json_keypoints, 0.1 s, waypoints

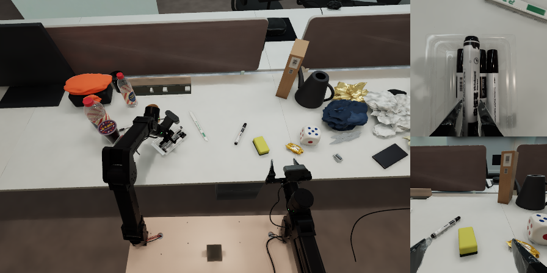R 245 -285 161, 100 6 0, 6 -100 0, 88. L 459 196 54, 34 -36 -87, -71 -71 1, 16. Camera -145 14 969, 54 1 -84, -1 -100 -2
{"right": {"points": [125.3, -292.2, 160.8, 241.8, -231.1, 161.3, 248.3, -338.7, 161.4]}, "left": {"points": [417.9, 239.4, 158.3, 446.5, 183.6, 54.4, 471.8, 209.1, 53.9]}}

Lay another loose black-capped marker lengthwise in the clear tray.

{"right": {"points": [125.3, -292.1, 160.9, 241.8, -231.1, 161.4, 248.3, -338.7, 161.6]}, "left": {"points": [417.0, 238.4, 135.2, 452.3, 191.2, 30.2, 466.1, 205.6, 30.2]}}
